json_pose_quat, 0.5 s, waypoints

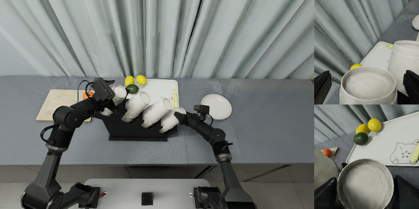R 334 -162 189, 73 57 -37, 33 -77 -55, 63. L 325 115 367, 77 -50 -38, -63 -63 -45, 83. Camera -82 -27 883, 56 -2 -83, 1 -100 3
{"right": {"position": [0.334, -0.162, 0.189], "rotation": [0.339, -0.827, -0.016, -0.448], "gripper": 0.063}, "left": {"position": [0.325, 0.115, 0.367], "rotation": [0.018, 0.711, -0.430, 0.556], "gripper": 0.083}}

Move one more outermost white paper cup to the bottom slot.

{"right": {"position": [0.334, -0.162, 0.188], "rotation": [0.340, -0.827, -0.020, -0.446], "gripper": 0.092}, "left": {"position": [0.326, 0.115, 0.366], "rotation": [0.018, 0.711, -0.430, 0.557], "gripper": 0.054}}
